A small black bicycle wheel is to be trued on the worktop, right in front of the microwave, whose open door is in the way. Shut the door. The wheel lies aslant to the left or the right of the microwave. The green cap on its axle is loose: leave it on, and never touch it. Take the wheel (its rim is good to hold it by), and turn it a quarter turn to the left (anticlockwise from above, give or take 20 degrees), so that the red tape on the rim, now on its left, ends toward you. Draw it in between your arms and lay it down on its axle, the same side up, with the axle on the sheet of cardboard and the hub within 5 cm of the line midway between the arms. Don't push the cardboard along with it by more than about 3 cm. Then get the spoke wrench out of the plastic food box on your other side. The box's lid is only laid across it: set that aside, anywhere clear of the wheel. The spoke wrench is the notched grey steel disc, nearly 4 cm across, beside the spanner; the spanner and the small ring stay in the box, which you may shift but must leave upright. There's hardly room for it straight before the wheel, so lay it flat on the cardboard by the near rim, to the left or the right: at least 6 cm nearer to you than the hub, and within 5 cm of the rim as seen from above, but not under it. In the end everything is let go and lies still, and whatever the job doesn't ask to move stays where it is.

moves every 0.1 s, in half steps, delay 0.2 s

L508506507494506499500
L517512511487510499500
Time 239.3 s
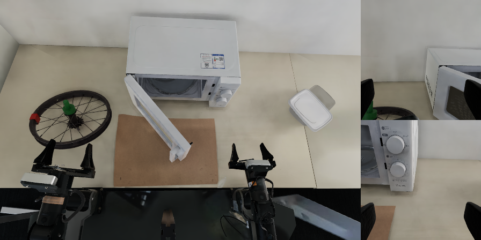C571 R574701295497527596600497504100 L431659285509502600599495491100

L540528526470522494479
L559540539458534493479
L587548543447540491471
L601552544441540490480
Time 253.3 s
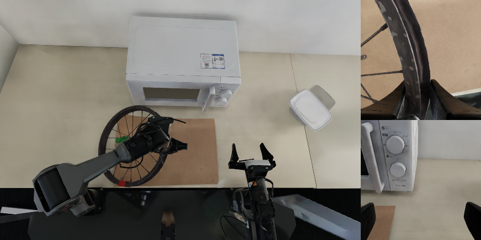C571 R574701295497527596600497504100 L500704290513599509599488492021

L564436521525484491490
L549438520523488493490
L526442519522494495490
L510446516518498498490
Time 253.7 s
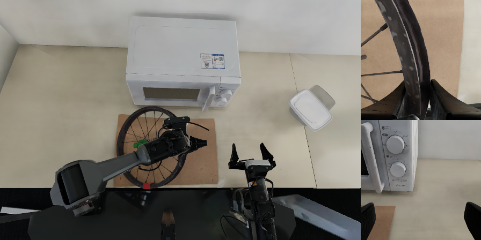C571 R574701295497527596600497504100 L516701292517597519598482504021

L495448515516500501490
L489448515515502501490
L485448515515504501490
L484448514515504501490
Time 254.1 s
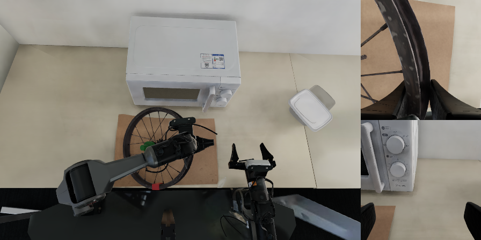C571 R574701295497527596600497504100 L520701292518596522598480507021

L484450514515506501490
L484450514513506501490
L484454512511504502490
L488464509508504500490
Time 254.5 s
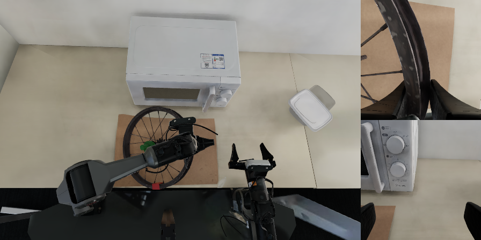C571 R574701295497527596600497504100 L520700293518596524598480507021

L493480506506502501490
L498496500
hold
L504502497
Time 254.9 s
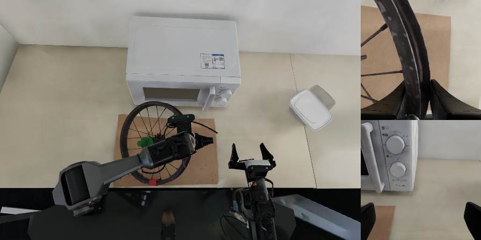C571 R574701295497527596600497504100 L518695294518594528598480505021

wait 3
L503506504
L505510503498500500490
L512524508496498503490
L519536510495498505490
L523546513493496506490
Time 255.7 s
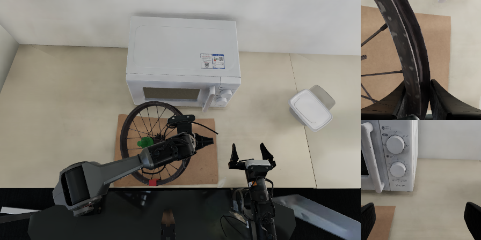C571 R574701295497527596600497504100 L519695294517595528598481504021

L526548515493494504490
L526548515493494504490
L523546513491494504490
L521544510493494504490
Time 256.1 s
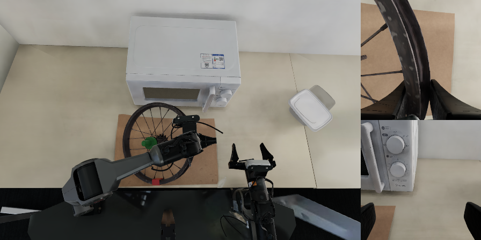C571 R574701295497527596600497504100 L522702296514596526599485505021

L516542507493496504490
L511540506493496504490
L511538506492498502490
L511534506492498502490
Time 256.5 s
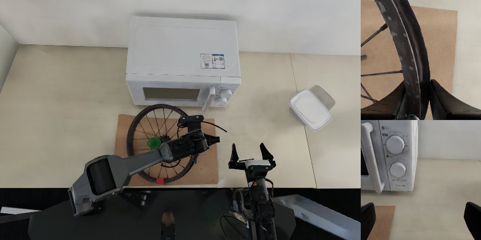C571 R574701295497527596600497504100 L526709298511597524599487507021

L511532506492498502490
L513534505492498500490
L513534505492498500490
L513532505491498498490
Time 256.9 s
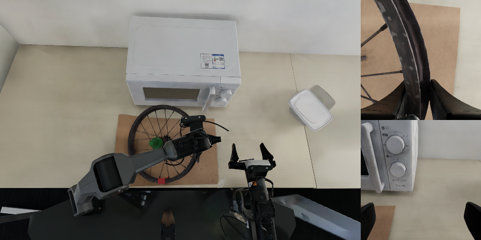C571 R574701295497527596600497504100 L527712298509597522599489507021

L511528504491496498490
L508524500493496497490
L508520500493496497490
L506520499493494497505
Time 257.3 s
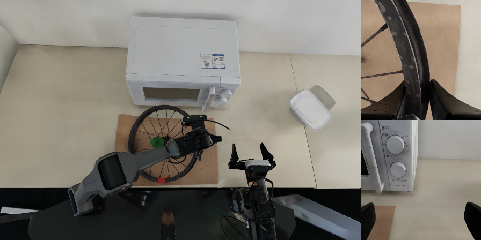C571 R574701295497527596600497504100 L528714299508598521599490505021

L506520499495494497500
L506518499495494497508
L504518497495494497500
L502516498495494497514
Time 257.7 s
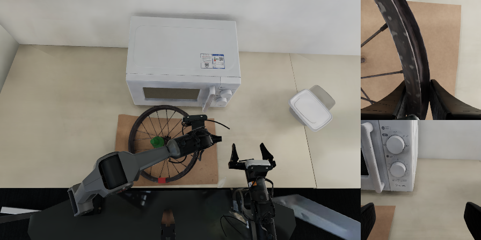C571 R574701295497527596600497504100 L528715299508598520599491505021

L499514496496496499500
L500514492496498501515
L500516492496498501508
L498516492
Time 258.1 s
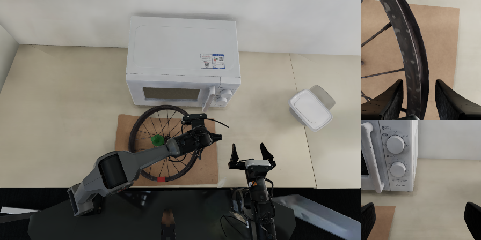C571 R574701295497527596600497504100 L529715300510597521599489506036

L497514495
L497510496
L500506498
R505500505495502495500 L500494498
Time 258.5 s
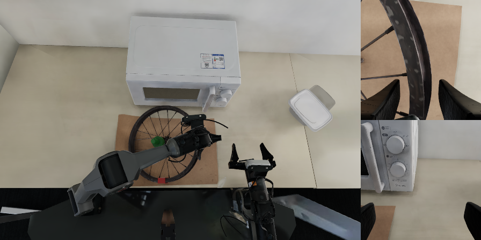C571 R574701295497527596600497504100 L528716300509598519599489508041

R512502508490504492500 L499484496502500498500
R529502520477508480493 L494458493503500493500
R543494532468512472493 L489432488506500489500
R559492545459516462489 L474414491507496486500
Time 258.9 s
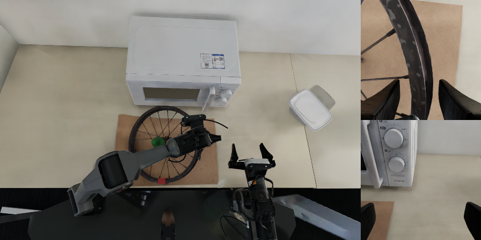C571 R575703295499533595600495503098 L528716299510598519599489508041

R544490536472510473492 L476438493506496491500
R525490521488504484500 L485466495
R508490511498500492500 L491488498
R505490505 L494496499
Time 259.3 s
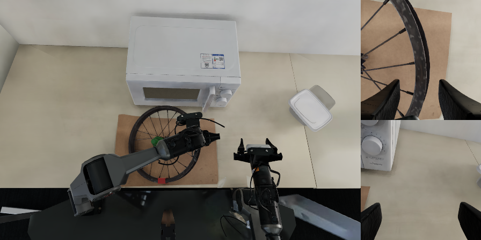C571 R582704300512550586598480498086 L526705298516596522598481509041

R503490505 L494494499
R503488505 L494494501
R501490504 L496494501
R501494504 L496494501
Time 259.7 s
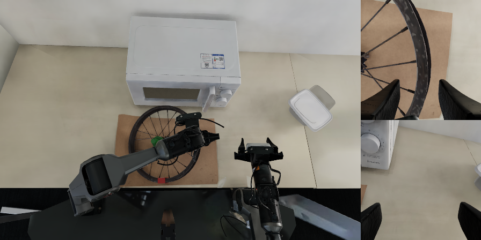C571 R583703300513551585597478498086 L526705298516596522598481510041

L498496500
hold
hold
hold
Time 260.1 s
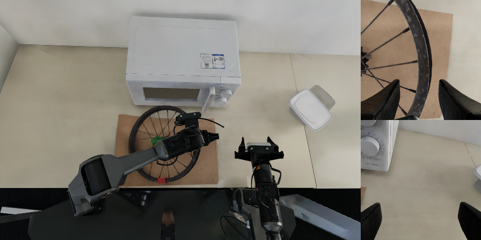C571 R583702301513550586597477498086 L525704298516596522598482510041

hold
R511502506493502495500 L487492505500498498500
R521504514486502491500 L473484510500494498500
R549508530469502480491 L437470521499484496500
R575512545455502471491 L407460532499476494500
R598514557446498468488 L380456540498468492500
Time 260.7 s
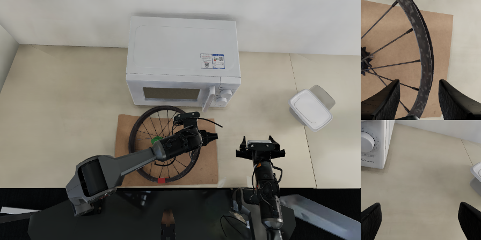C571 R586703303517554582596472498084 L523702298516596523598481510041

R609518561442494467492 L370456542500464492500
R618524557438488470489 L365466539500462492500
R621526552439486474492 L364474535500462492500
R626526547440482478489 L362482533500460492500
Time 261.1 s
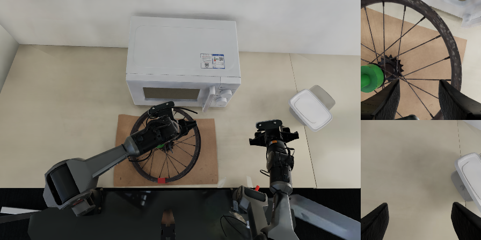C571 R602704313528572563589456510068 L503694305515595527594478526041

R626526545443480479492 L361486531502460491500
R623524539447478483490 L363490529505458493500
R616524535450476486493 L364492525505458493500
R587520523461482492495 L362494523507458492500
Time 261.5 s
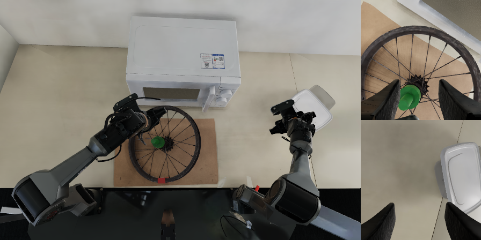C571 R624708324534585540581452533053 L479689310511594532585475546041

R560514512471486496500 L359496521507458492500
R527510501482494500500 L361498517507458494500
R509506492490498500500 L362498515507458496500
R498502490494500501500 L362498513510456498500
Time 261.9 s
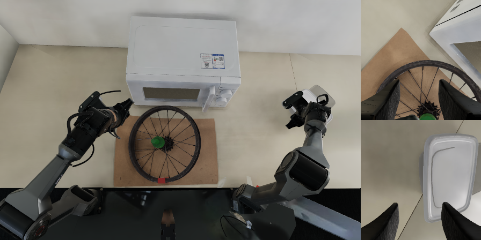C571 R639711330535590527574456551047 L454688314504593537569471566041

R496502491 L361496511510456498500
R494502491 L365496510510456498500
R494502491 L369496509510458498500
R496502493 L402498508508468498500
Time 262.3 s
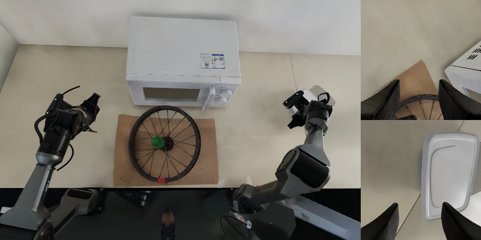C571 R640712330535590525573456553047 L429687316493591541550467581041

R497500495 L432500506506478499500
L467502507504490497500
L487502507
L500502508
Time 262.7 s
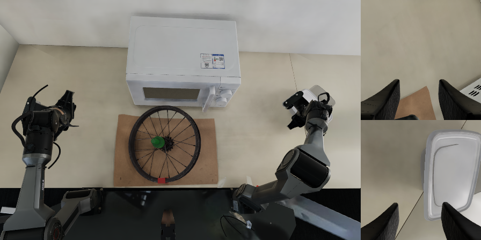C571 R640712329535591524573458553047 L413686316484589542534465587041

L502504510
L502504508
L502502508
L502504508
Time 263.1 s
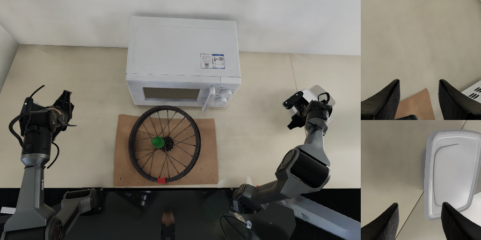C571 R640712329535591524573458553047 L412686316484589542533465587041

L501504506
L501504504
hold
hold
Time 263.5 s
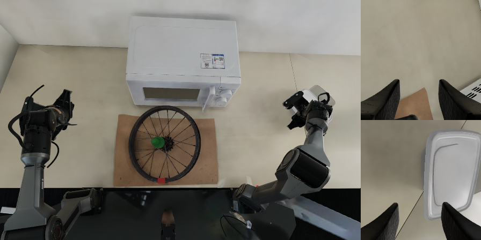C571 R640712329535591524573458553047 L412686317485589543533463587041

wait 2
R505506505
R510514508
R524532515500502500495
R538548525500502500495
R548558533502502500493
R553558538504502497495
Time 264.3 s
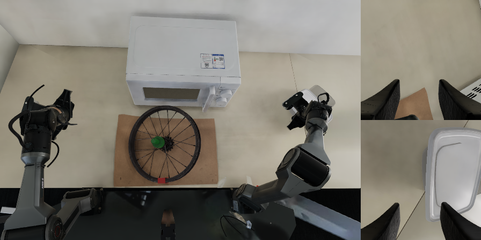C571 R641715329534591523574459553043 L412686317485589543533464587041

R546552535
R540548533
R532540526
R527536523
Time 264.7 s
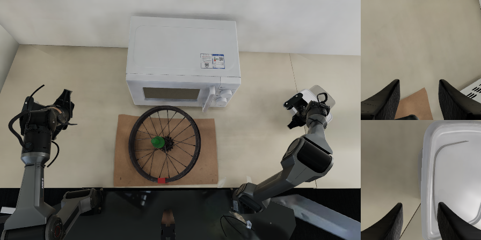C571 R647725333534591522575460553038 L412686317485589543533464587041

R523526520
R518518517
R513508514504500499463
R511502512504500499463
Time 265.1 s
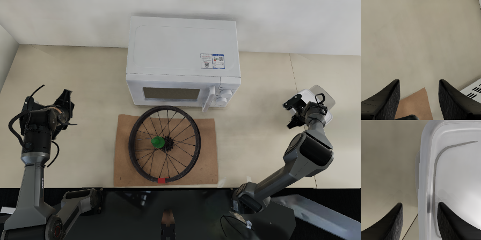C571 R650731334534591522575459553038 L412686317485589543533464587041

R506504509502500500479
R501508506500500500486
R501508506500500500486
R501508504500500500486
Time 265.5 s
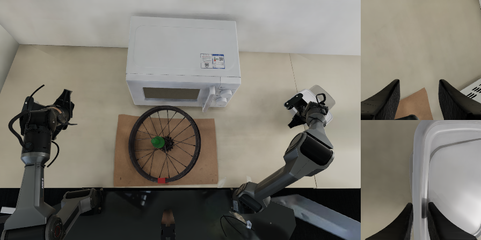C571 R652731335535591523574458552015 L412686317485589543533464587041

R500508502
R500506502
R500506502
R498506500
R498504498
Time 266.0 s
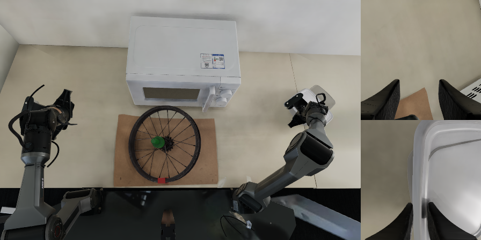C571 R652731336536590524574457552015 L412686317485589543533464587041

R498504498
R498504498
R498504498
R498504498
R498504498
R498504498
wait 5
R500494498
R500486498
R498464498
R496442499
R479428496
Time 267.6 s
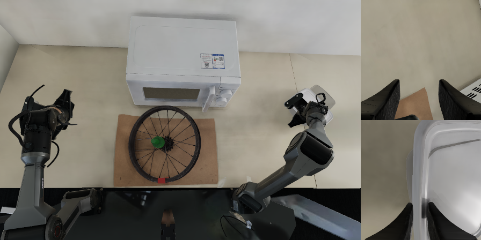C571 R652731336536590524574457551015 L412686317485589543533464587041

R462418494505500495490
R433422492510500490490
R412434490512500489490
R400448480510498490490
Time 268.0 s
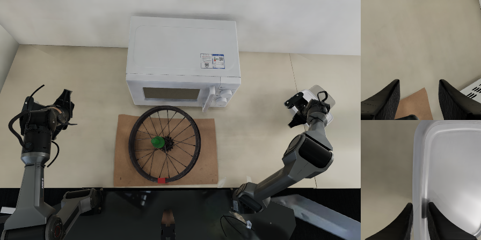C571 R647726333534592520575460552015 L412686317485589543533464587041

R397454477510498490490
R398466472511498494490
R402474470511498496490
R416498469508498500490
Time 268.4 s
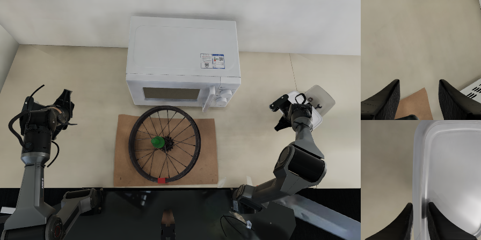C571 R629722328537591520574458553015 L412686317485589543533464587041

R428518468507500503490
R450540476507500505490
R466554483507502505490
R483554495507500505490
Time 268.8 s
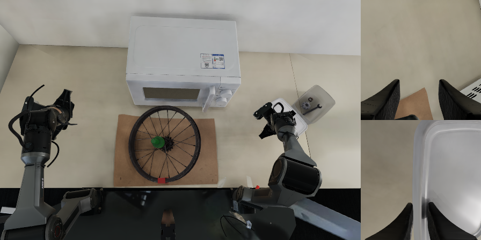C571 R615727320535592518574461555015 L412686317485589543533464587041

R492554502507500505490
R498542511509500502490
R501530516508500500490
R504514518508500498490
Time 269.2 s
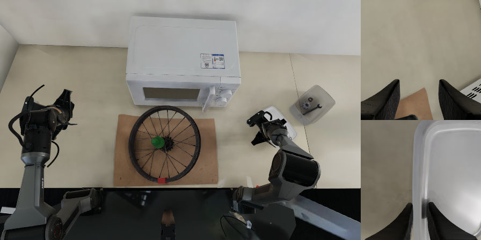C571 R611739316532593517576464554015 L412686317485589543533464587041

R503504516508498498490
R503494514508498498518
R502490512508498498518
R502488510506498499513
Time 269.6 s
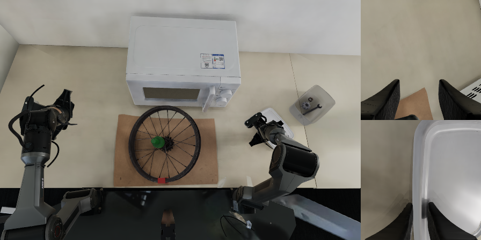C571 R611744317532593518576464553017 L412686317485589543533464587041

R502488512506500499500
R502486512506500499500
R502486512506500499500
R502488512
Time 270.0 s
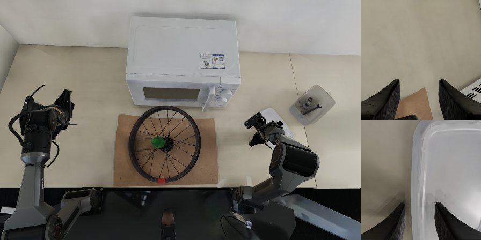C571 R611744317532593519576463554032 L412686317485589543533464587041

R502488510
R502488510
R504490507
R503494505
R503496505
R503498504
hold
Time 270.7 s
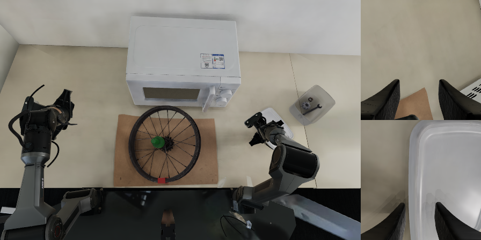C571 R611743317532593520576462553032 L412686317485589543533464587041

hold
hold
R500490500
R502480500500502500500
R516460507502514502500
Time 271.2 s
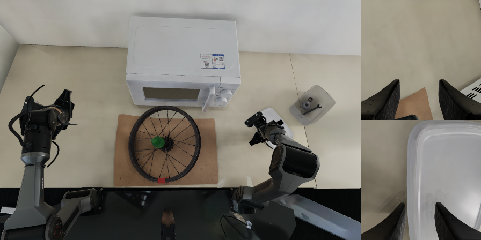C571 R611743318532593521576462553032 L412686317485589543533464587041

R529446512505524505500
R559442528506540511505
R580444540507550515505
R601450552511558522506
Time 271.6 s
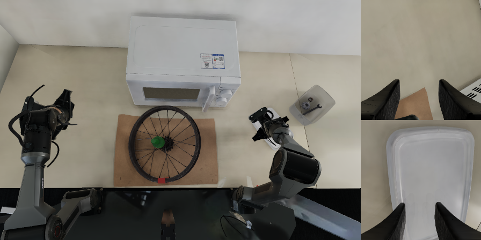C571 R615735322533592523580460545033 L412686317485589543533464587041

R608462555512562526500
R612472556513560532505
R612478558513558534500
R610486556516556536505
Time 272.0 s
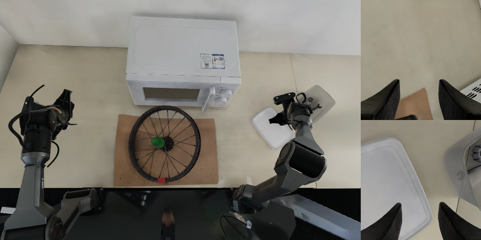C571 R633725332531593520593466513041 L412686317485589543533464587041

R608492557518554537500
R601504552520550537505
R596514549522548534500
R569522535516536527500
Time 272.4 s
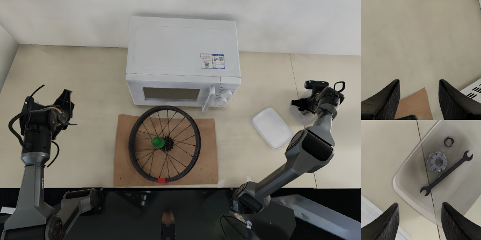C571 R654721343523595523596482479047 L412686317485589543533464587041

R544524523511526522500
R515522513505514515500
R499516506500506510500
R492512502499502506500
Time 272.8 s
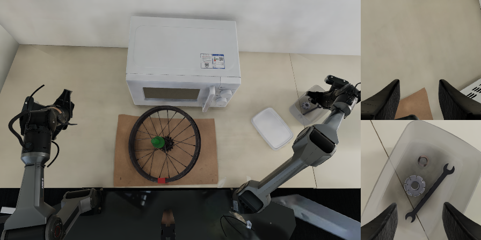C571 R668723349517595528591496459049 L412686317485589543533464587041

R490512500499502506500
R492512500499502506500
R492512500
R492510500
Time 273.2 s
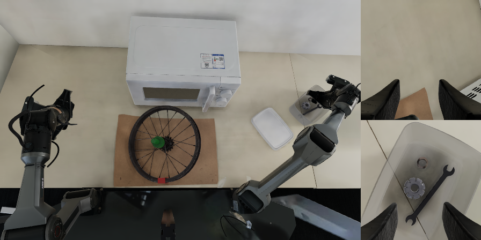C571 R668723350516595528590497457049 L412686317485589543533464587041

R494508499
R496506499
R498504500
hold
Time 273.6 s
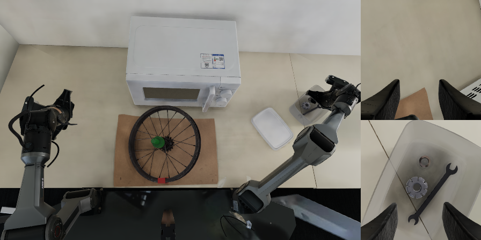C571 R667724350514595528590499457049 L412686317485589543533464587041

hold
hold
hold
hold
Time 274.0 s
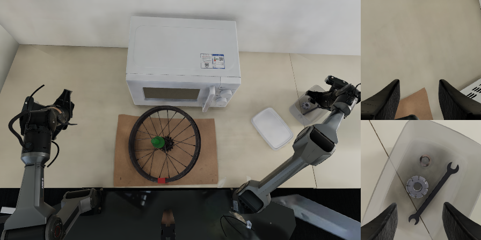C571 R667725349514595528590500457049 L412686317485589543533464587041

R501506504500496500500
R501516506498492500500
R504536511496484501500
R506554517496478501500
R506564519495480503500
R506568519495482503500
R506564517495488503500
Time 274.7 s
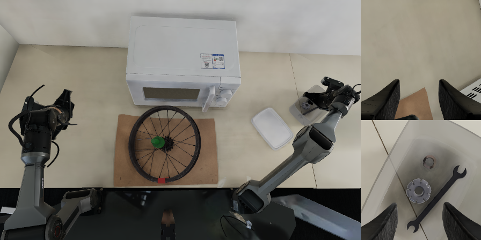C571 R667732351510596527593500463049 L412686317485589543533464587041

R505558515496492503500
R502546512
R500534508
R500520508
